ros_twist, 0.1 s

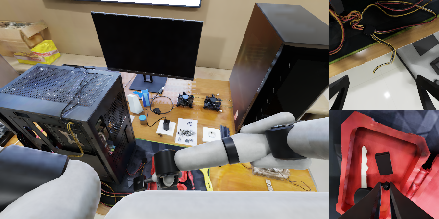R 277 52 28, -1 -2 -100, 99 16 -2, 11. L 183 398 91, 42 -29 -86, -57 -82 0, 89. Base. Camera 64 57 678, 70 0 -72, 1 -100 0

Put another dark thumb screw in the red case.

right_twist: {linear: {x: 0.004, y: 0.000, z: -0.015}, angular: {x: 0.00, y: 0.00, z: 0.00}}
right_gripper: {position: 0.007}
left_twist: {linear: {x: 0.000, y: 0.000, z: 0.000}, angular: {x: 0.00, y: 0.00, z: 0.00}}
left_gripper: {position: 0.090}
cmd_vel: {linear: {x: 0.000, y: 0.000}, angular: {z: 0.00}}
